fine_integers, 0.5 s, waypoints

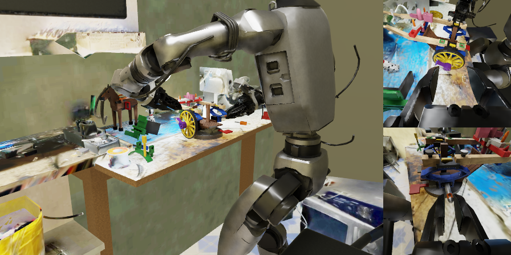R 204 -51 47, 35 86 -37, 93 -37 0, 13. L 245 151 103, -16 -85 -50, -98 7 19, 46. Camera -363 749 302, 64 -71 -29, -74 -67 0
20374,-5118,4718,-18077,-12174,-12258,1266,24532,15058,10317,15663,-15149,6918,4595

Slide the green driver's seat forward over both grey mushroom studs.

20359,-5109,4706,-18078,-12176,-12248,1266,30365,16239,9839,19152,-20026,3105,5648
